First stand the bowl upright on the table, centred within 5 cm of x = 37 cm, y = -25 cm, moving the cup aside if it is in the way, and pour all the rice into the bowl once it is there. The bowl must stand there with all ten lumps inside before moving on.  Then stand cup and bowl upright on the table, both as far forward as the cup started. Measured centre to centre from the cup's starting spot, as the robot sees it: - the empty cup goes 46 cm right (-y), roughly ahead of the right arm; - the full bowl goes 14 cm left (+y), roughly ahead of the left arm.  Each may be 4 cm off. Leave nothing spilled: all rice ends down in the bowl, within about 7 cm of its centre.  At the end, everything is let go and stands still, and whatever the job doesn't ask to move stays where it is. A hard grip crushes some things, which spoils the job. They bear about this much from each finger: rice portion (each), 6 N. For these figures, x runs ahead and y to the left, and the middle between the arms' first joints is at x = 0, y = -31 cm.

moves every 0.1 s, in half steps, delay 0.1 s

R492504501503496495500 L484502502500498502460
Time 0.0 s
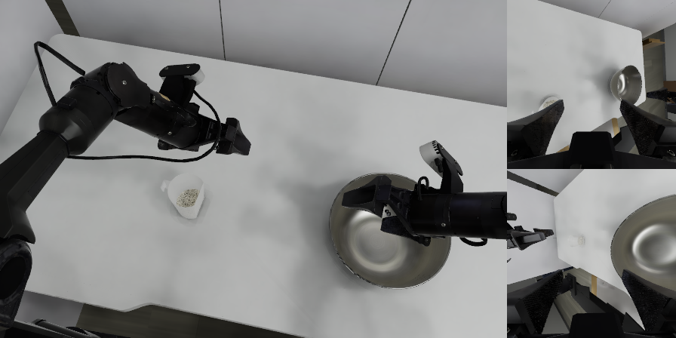C565 R538657307432569527568572487100 L482659335554583509580451466101

R484506500505494493500 L468502505501494506460
R474510502510488488500 L443504509502490512460
R467514507514486484500 L423502512502486514479
R465514508517484481500 L413500512502486516492
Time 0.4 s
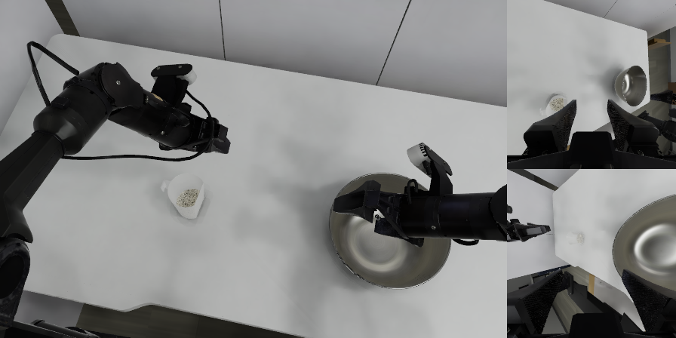C565 R534659305434571524572569493100 L476660337551586511583455468051

R463512512520484483500 L411498512500484516500
R462510514522484482500 L410500510500484516500
R460510514522484484500 L410500508500482516500
R472506514518490487500 L434498506500488512500
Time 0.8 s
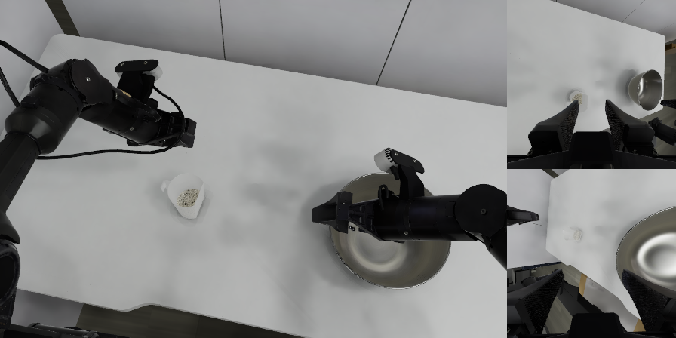C565 R527662305439575524578562507100 L462661340541590516590463475047

R470506515519490489500 L434498504500488514500
R462506516522486486500 L426498507498486514500
R458508517522486486500 L421496510498484514500
R450512518528482486500 L435492510500486512500
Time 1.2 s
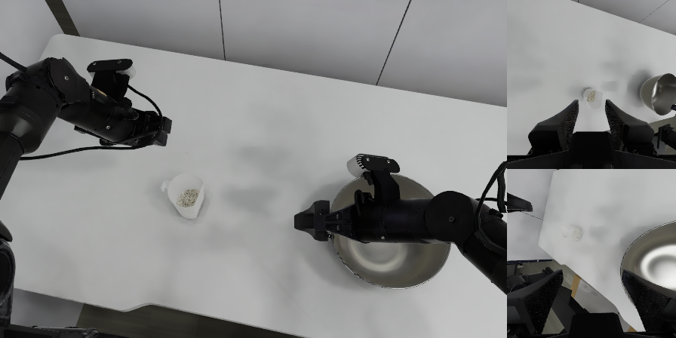C565 R521665306442578526582554519100 L450662341532593517594471482047

R442514519532482485500 L451492508502490510500
R434516520534480485500 L472494504501494506500
R433514523536480486500 L486494502
R433514525537480488500 L494492503
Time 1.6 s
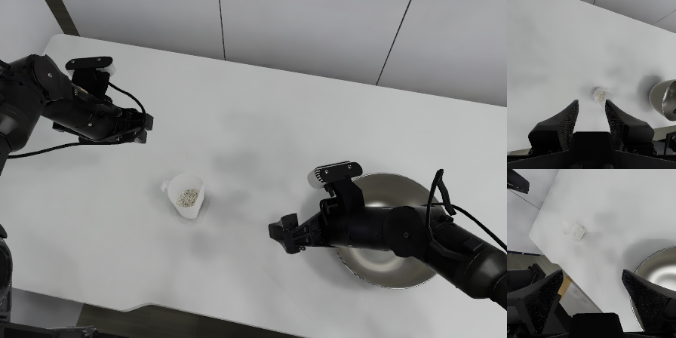C565 R512670307446579530583542537100 L442662342527595519596476487047

R431514527539480490500 L496492503
R429514527539480492500 L496492503
R429514527538482494500 L498492502
R428512529538482498500 L498492502
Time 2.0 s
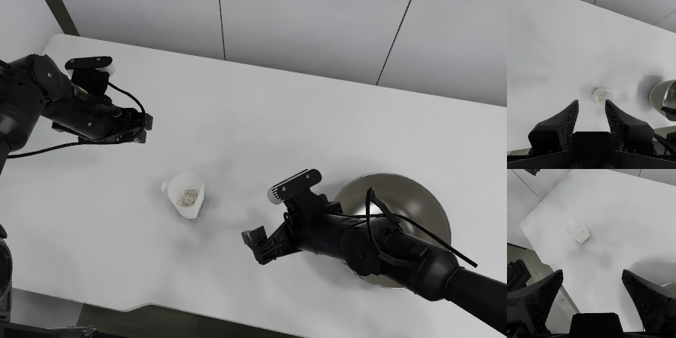C565 R501675309448576538579528554100 L442662342526595519596476487047

R428510529538482500500 L496492503
R428510531537484502500 L498492502
R432508533537484502500 L498492502
R450500528529488502500 L498492502
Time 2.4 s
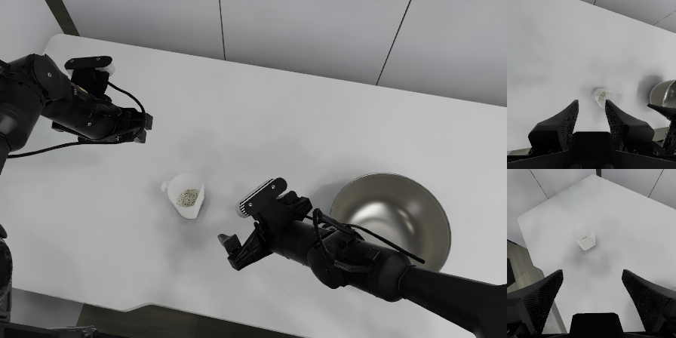C565 R490681312445570545573515566100 L442662342526595519596476487047

R458496527523492505500 L498494502
R462496526521494505500 L498492502
R463496524519494505500 L498494500
R467494521519492505500 L498494500
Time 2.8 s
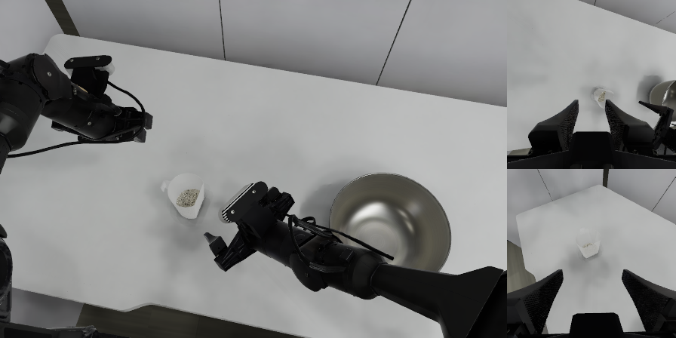C565 R484684315442565549570508571100 L442662342526595519596476487047

R474490518515494506500 L498496500
R476488518513496506500 L498496500
R478488518511498506500 L498496500
R478490518513498506500 L498496500
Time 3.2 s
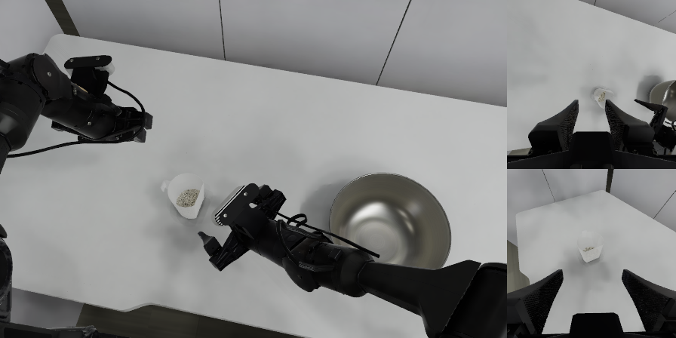C565 R481685316441562551567504574100 L442662342526595519596476487047

R478490518513496506500 L498496500
R478490518513496506500 L498496500
R482486515511496504500 L498496500
R486484512507500505500 L498496500
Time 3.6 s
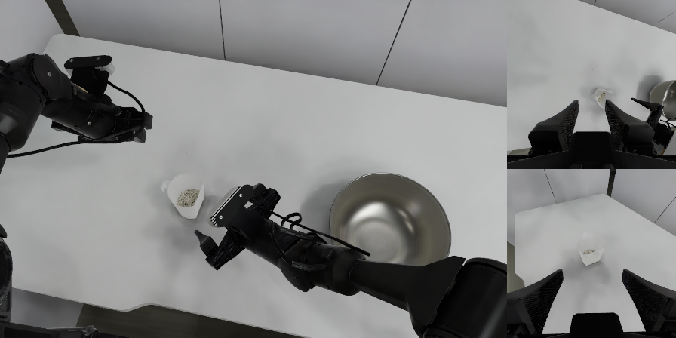C565 R479687318439560552566501575100 L442662342526595519596476487047

R490482512505500505500 L498496500
R491482509505500505500 L498496500
R493482509505500505500 L500496500
R493482509505500505500
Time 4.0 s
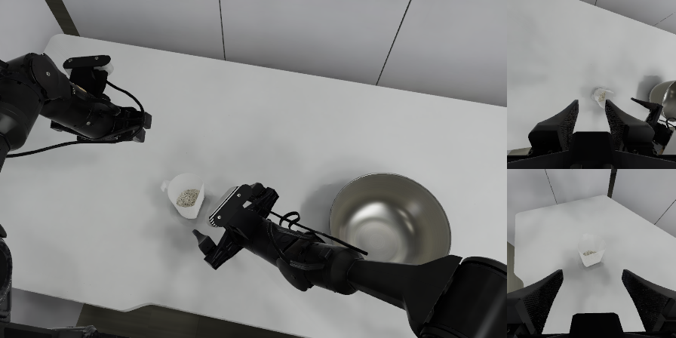C565 R479687318439559552565501576100 L442662342526595519596476488047

R493484509505502505500
R494484511505502505500
R494484511505502503500
R493484509
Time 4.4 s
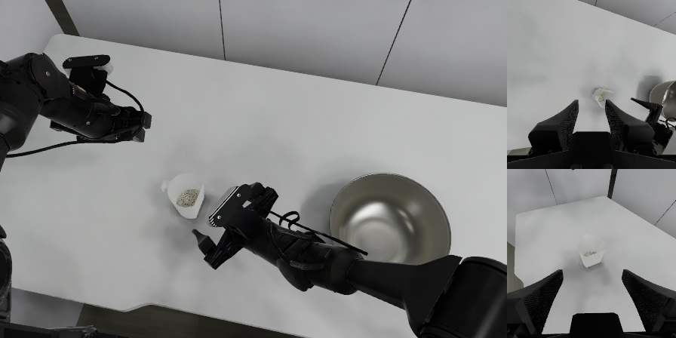C565 R478687318439559553566501576100 L442661342526595519596476488047

R493484509
R493486507
R493486507
R493486507
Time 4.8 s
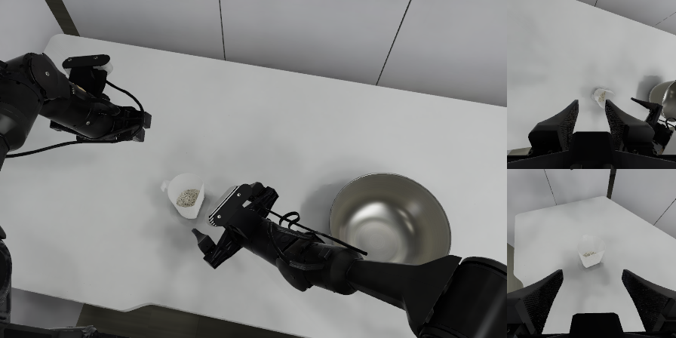C565 R478686318439559553566501575100 L442661342526595519596476488047

R493486507
R493486507
R495488507
R497490505
R499494504
R498494502
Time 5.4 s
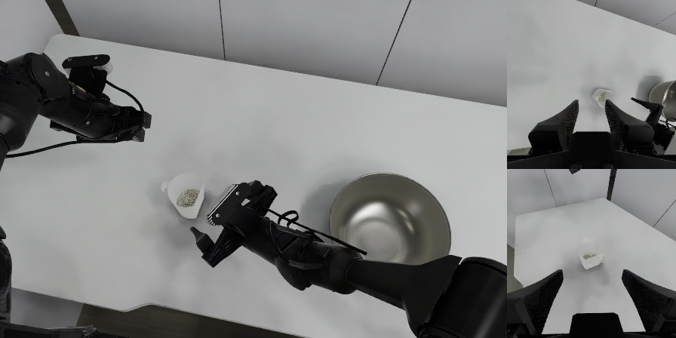C565 R478686319438558553566501575100 L442661342526595519596476488047

R498494502
R499494504
R498494502
R498494502
R500494502
R495502509
R488510514
R474530528
R463546538
R472536531
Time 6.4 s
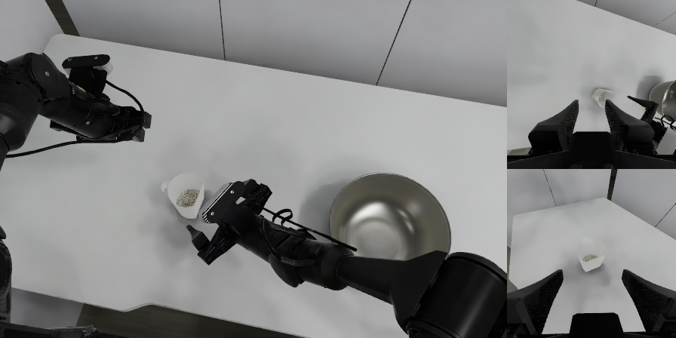C565 R474689321438558554566500575100 L442661342526595519596476488047

R469534533
R462536542
R469528537
R477528532
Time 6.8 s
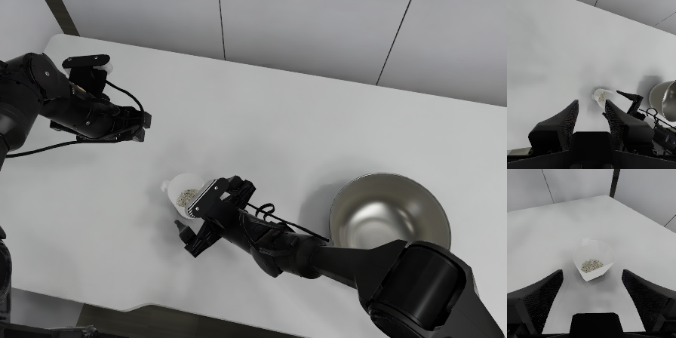C565 R468696326438557554565500576100 L442661342526595519596476488047

R478526530
R482522525
R489518520
R498510512
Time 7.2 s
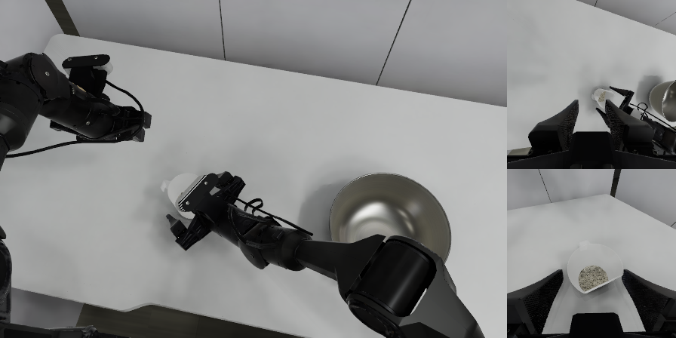C565 R463700330437556554565500576100 L442661342526595519596476488047

R504504510
R505502507498500500460
R505502507498500500460
R505502505498500500460
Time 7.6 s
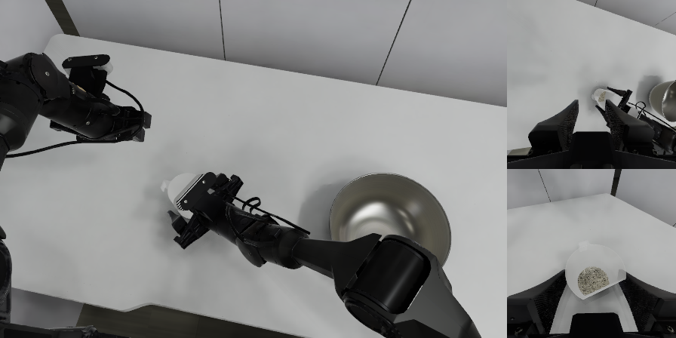C565 R463701331437557554565500576076 L442661342526595519596476488047

R505500505498502500460
R505500505498502500460
R505500505498502500460
R509486505500500502490
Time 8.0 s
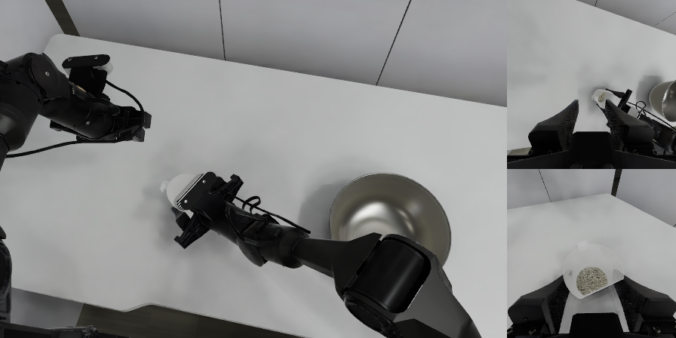C565 R463701331437556553565500576067 L442661342526595519596476488047

R511468504505498503490
R525444504509496505490
R537420504513496508490
R542406508516496510490
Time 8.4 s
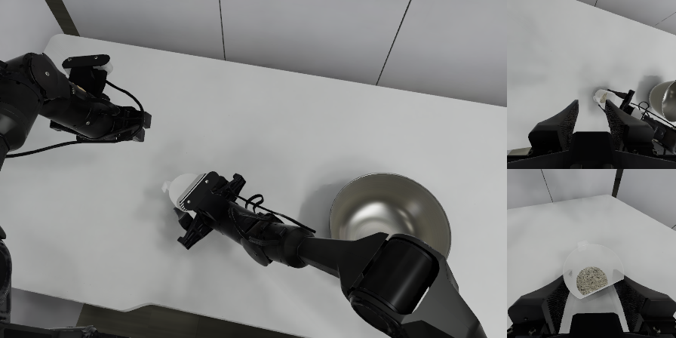C565 R465698330436556553563499578067 L442661342526595519596476488047

R550408510516496510490
R560416509514496510490
R568424508511498508490
R552442506509498507490
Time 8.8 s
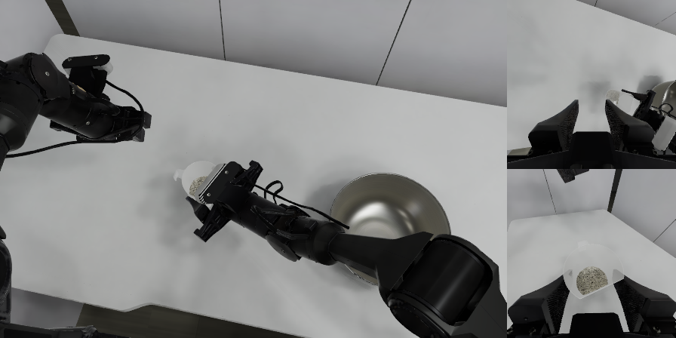C565 R474684331433549555561495579067 L442661342526595519596476488047

R554448506509500507490 L510502496
R563450504509500507490 L517504493498500500500
R578446504509500507490 L525506490
R559454505507500507490 L522508488496502501500
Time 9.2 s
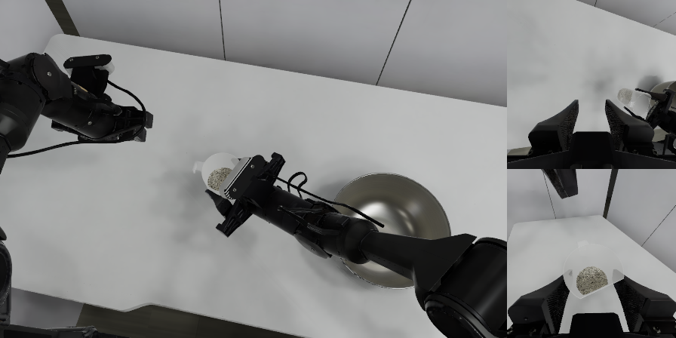C565 R482678332432546557561493579067 L443661341526595519596476488047

R561458503505500507490 L540512482494504503500
R569460501505502505490 L557514477494504503500
R581460502507502505490 L572518471492504503500
R563466502505502505490 L555514479496502503500
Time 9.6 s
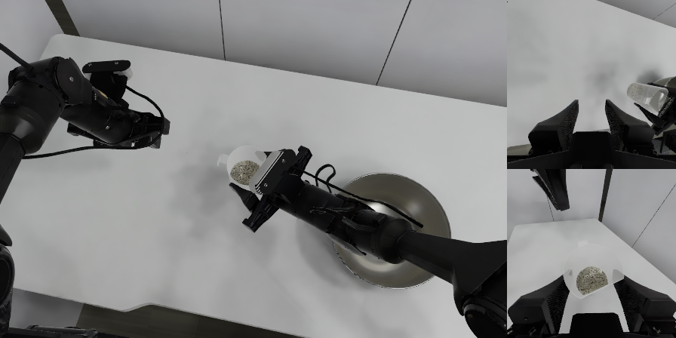C565 R493673333431543558561492578067 L450662338525596515596477487047

R565468502505502505490 L558514481497502505500
R571468501505504505490 L565516478499504504500
R583468501505506505490 L577520474497504505500
R565474500503504506490 L558518481
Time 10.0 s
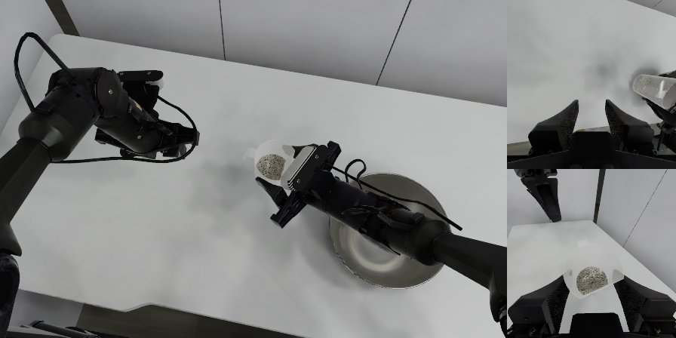C565 R505669334432541561563490577067 L461664334524596512596478485047

R564476498503504504490 L558520481499502504500
R572478497503504504490 L565524478499504504500
R585476499503506504490 L579526474499504504500
R564480498503506504490 L560524481
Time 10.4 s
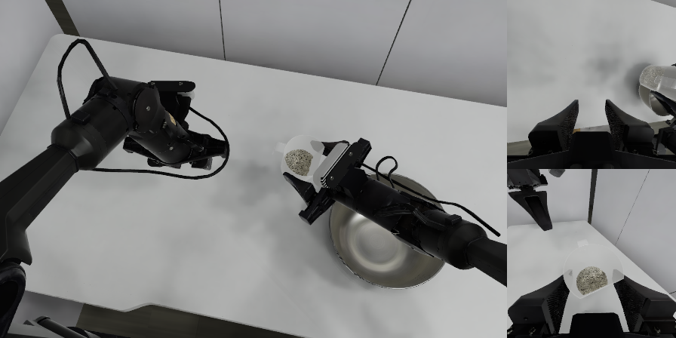C565 R517667334434540564566490575067 L472665330522597511596480483047

R564482498503506504490 L562522482499502504500
R572484497503508504490 L568520481
R587482499501508504490 L581522477503502504500
R564486496500506502490 L562518484
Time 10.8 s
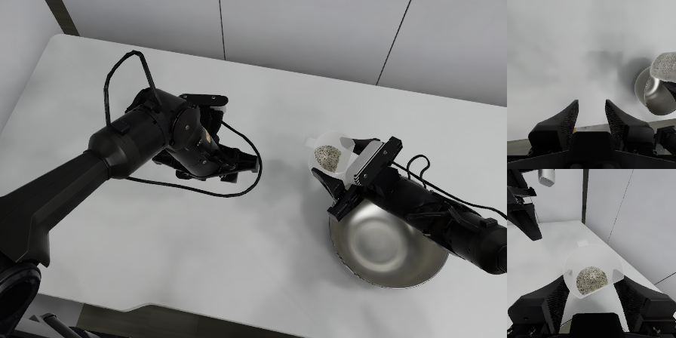C565 R529665335437539567569489572067 L482668325520598509597482481047

R564488494500506502490 L564518484
R572490495500508502490 L572518483
R585488497498510502490 L583520477504500499500
R564490496498508502490 L564516484
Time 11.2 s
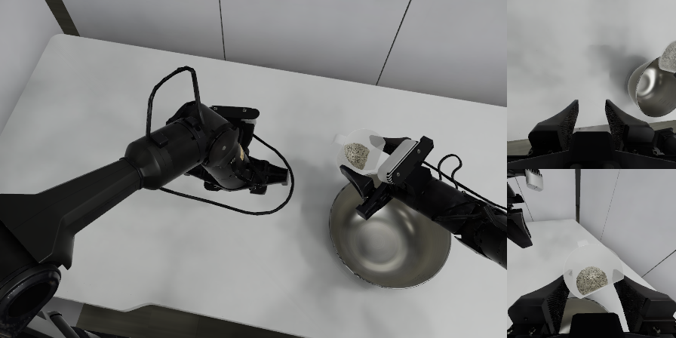C565 R541663336440539570572488569067 L493670322519598510597484481047

R564492494498508500490 L564518484504498497500
R572494495498508500490 L572518481506496497500
R584494495496510501490 L585520477506496497500
R562494494498506500490 L568518481506498497500
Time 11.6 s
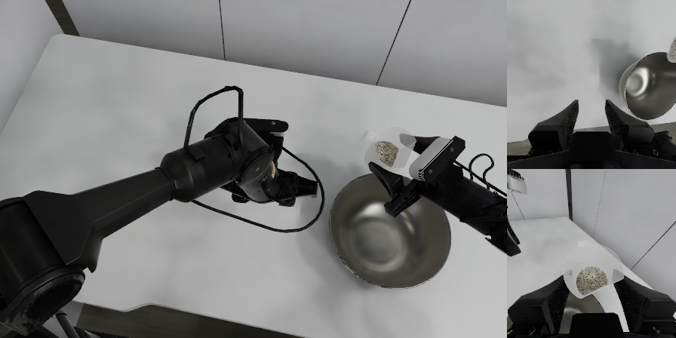C565 R553663336444540572575488565067 L504672318519597512597484482047

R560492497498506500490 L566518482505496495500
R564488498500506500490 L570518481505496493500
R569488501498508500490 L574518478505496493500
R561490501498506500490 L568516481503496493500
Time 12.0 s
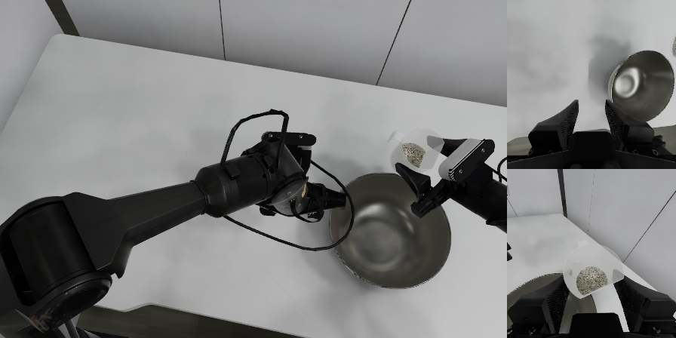C565 R564663336447542574578489562067 L515674314520597515597482484047

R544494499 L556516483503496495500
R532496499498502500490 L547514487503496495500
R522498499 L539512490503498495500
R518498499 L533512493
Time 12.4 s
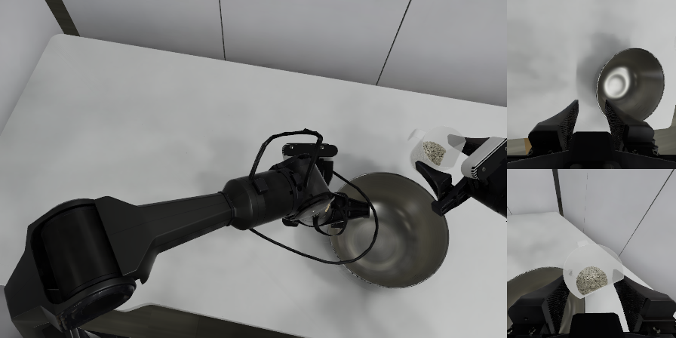C565 R572662336449543575579488561067 L523676311522596517597480487047

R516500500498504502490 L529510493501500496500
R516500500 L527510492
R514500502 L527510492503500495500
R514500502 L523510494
